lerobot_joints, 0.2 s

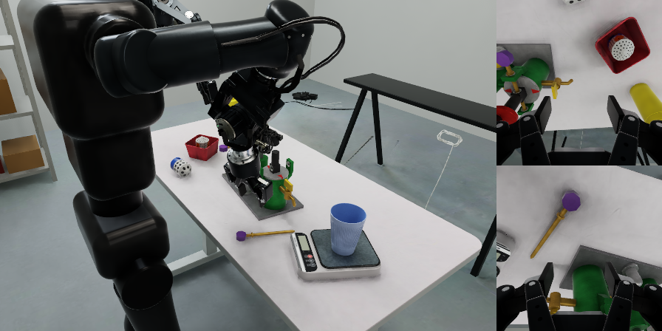R joints 93 -17 -42 108 -32 -10 -32, 299 -142 102, 29 15 -95, -25 96 8, 65. L joints -94 42 18 -92 28 -36 42, 389 241 226, 20 -6 -98, 14 99 -3, 70. Camera -171 -833 652, 48 73 -48, 84 -55 0
{"right_j1.pos": 92.8, "right_j2.pos": -17.3, "right_j3.pos": -41.8, "right_j4.pos": 108.0, "right_j5.pos": -31.5, "right_j6.pos": -10.5, "right_j7.pos": -31.8, "right_grip.pos": 75, "left_j1.pos": -93.9, "left_j2.pos": 41.5, "left_j3.pos": 18.2, "left_j4.pos": -92.4, "left_j5.pos": 27.7, "left_j6.pos": -35.7, "left_j7.pos": 42.1, "left_grip.pos": 80}

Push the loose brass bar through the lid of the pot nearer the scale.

{"right_j1.pos": 85.9, "right_j2.pos": -12.1, "right_j3.pos": -40.1, "right_j4.pos": 101.7, "right_j5.pos": -22.1, "right_j6.pos": -9.0, "right_j7.pos": -36.1, "right_grip.pos": 75, "left_j1.pos": -93.9, "left_j2.pos": 41.5, "left_j3.pos": 18.2, "left_j4.pos": -92.4, "left_j5.pos": 27.7, "left_j6.pos": -35.7, "left_j7.pos": 42.1, "left_grip.pos": 81}
